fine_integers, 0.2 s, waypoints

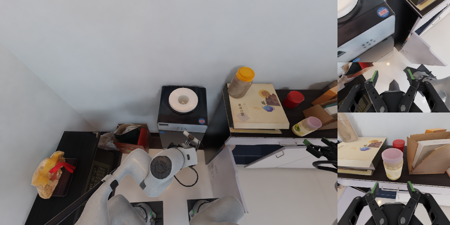R 316 -753 542, 87 4 -49, 5 -100 1, 85. L 290 -88 528, 37 -31 -88, -65 -76 0, 86. Camera 75 -20 1305, 51 1 -86, -4 -100 -4
31583,-75316,54153,-26959,-774,-15735,8544,28973,-8822,52821,27127,-9953,6970,8560

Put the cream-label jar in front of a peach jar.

35760,-75304,53969,-26851,-637,-15892,8523,28932,-8828,52869,27132,-9924,6962,8558
